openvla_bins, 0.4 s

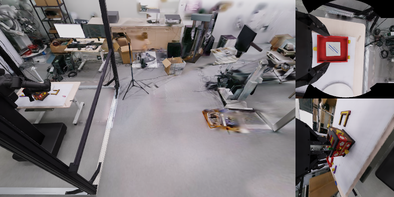R -1737 -68 2161, -33 2 94, -88 36 -32, 20. L -2042 -185 2398, 0 44 90, 100 -6 3, 106. Camera 1713, 0 -67 -74

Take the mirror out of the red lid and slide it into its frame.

151 105 135 122 108 96 85 128 144 127 126 126 129 197
